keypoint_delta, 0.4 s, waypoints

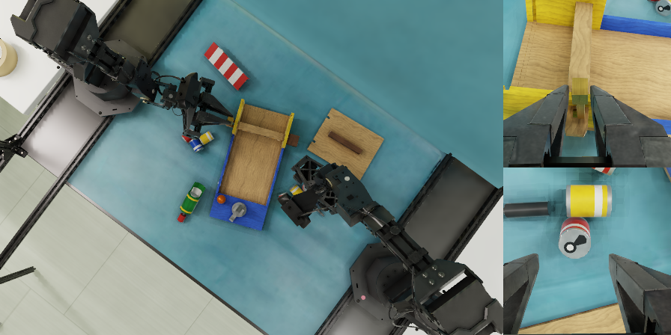R 160 987 8, -11 99 -9, -66 -1 75, 48. L -58 974 187, 91 34 -26, -23 -12 -96, 11. Camera 1068, 0 100 6, 100 0 0

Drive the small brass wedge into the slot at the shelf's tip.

R499500500505500495498501501 L500494507504499512496501492
